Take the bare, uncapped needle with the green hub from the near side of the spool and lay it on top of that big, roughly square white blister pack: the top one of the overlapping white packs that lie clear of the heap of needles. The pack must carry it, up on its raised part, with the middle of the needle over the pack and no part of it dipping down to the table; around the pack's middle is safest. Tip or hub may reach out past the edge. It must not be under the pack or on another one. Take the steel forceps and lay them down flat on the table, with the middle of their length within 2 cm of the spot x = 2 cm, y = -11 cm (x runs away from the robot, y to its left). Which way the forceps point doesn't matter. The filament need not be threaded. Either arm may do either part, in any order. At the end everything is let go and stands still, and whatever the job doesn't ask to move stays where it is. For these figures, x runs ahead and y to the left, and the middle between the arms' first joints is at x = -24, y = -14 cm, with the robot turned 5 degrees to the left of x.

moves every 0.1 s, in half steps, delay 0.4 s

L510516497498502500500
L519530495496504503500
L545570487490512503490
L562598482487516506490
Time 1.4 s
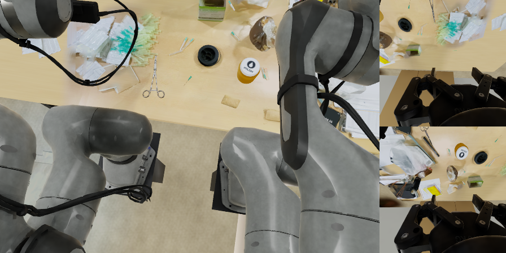C576 R579645356509589545401501516088e539600211 L444642377507586550401502511087e437601225

L572614483485516506485
L569608485485516506494
L566606484485516506487
L568606483485516506493
L570608483485516506487
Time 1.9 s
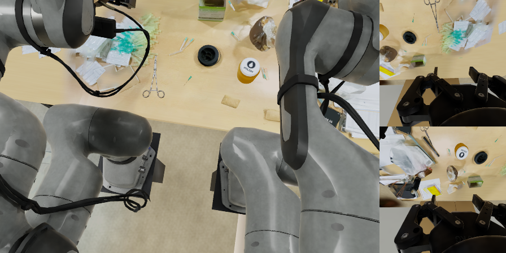C576 R579645356509589545401501516088e539600211 L454658373508591542402499521076e435599228

L569608485485516506493
L569608485485516506487
L568608483485516506493
L570606483484516504487
L569606485484514504493
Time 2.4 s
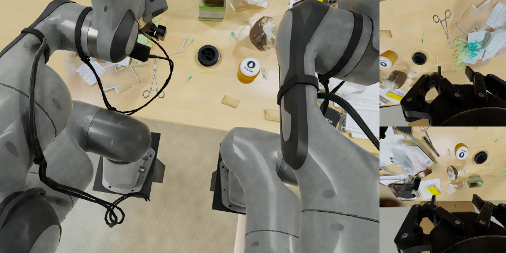C576 R579645356509589545401501516088e539600211 L471687367507596526407497536059e434587244

L571608485485514506487
L571608485485516506493
L559588489487514506490
L545570493488510504500
L528540496494506503500
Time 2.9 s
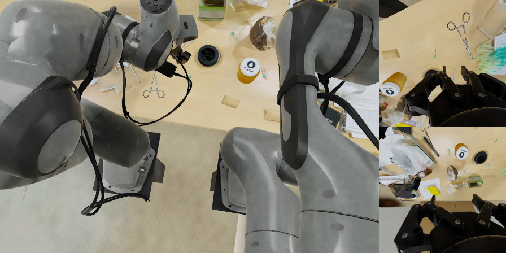C576 R579645356509589545401501516088e539600211 L489716362504599511414498551040e445574279

L519526495496504501500
L508510499
L502504502
hold
hold
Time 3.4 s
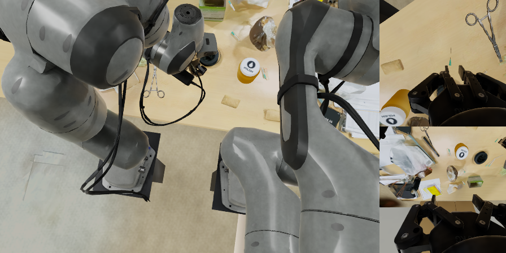C576 R579645356509589545401501516088e539600211 L501735359500600501419500559030e461576306

hold
L498520498
L498536498
L498540502502502500500
L501530504
L500518502
L500516500
